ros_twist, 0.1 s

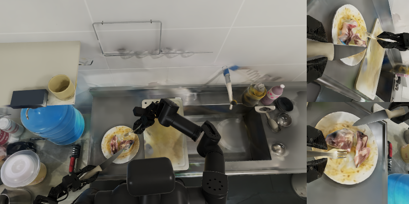R 400 84 205, -31 59 -74, 95 23 -21, 19. L 177 312 203, 50 -73 -46, -83 -56 0, 32. Camera 35 -14 1513, 39 -2 -92, -5 -100 0

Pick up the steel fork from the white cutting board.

right_twist: {linear: {x: 0.039, y: -0.087, z: 0.019}, angular: {x: 0.13, y: -0.10, z: -0.51}}
right_gripper: {position: 0.000}
left_twist: {linear: {x: 0.078, y: -0.117, z: 0.038}, angular: {x: 0.02, y: 0.04, z: 0.18}}
left_gripper: {position: 0.000}
